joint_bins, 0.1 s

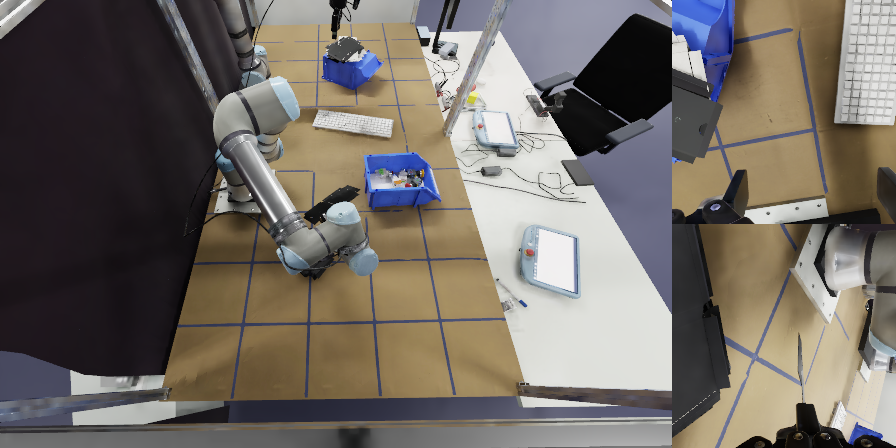R joints 34 -57 75 -51 -85 86, 371 -650 197, -39 73 -55, -37 43 83, 1. L joints -88 -84 -91 -100 92 12, 431 261 369, -9 3 -100, -17 -99 -2, 87. Camera 421 -1131 1018, 0 49 -87, 100 -1 -1

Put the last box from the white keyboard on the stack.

126 138 118 134 122 127 0 128 128 128 128 128 128 253
